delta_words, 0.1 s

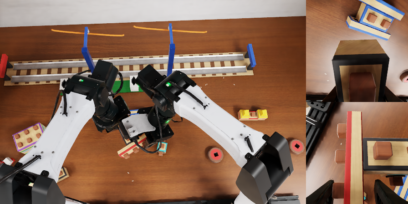R -28 727 175, -40 84 -36, -47 15 87, 43. L -98 753 233, 29 96 -4, 84 -23 49, 31. Camera 899, 0 93 37, 100 0 0

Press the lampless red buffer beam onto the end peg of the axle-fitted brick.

R right 6 up 8 away 4 cw 1 tipleft 1 open 1 L up 4 away 4 tipaway 1 cw 4 close 31
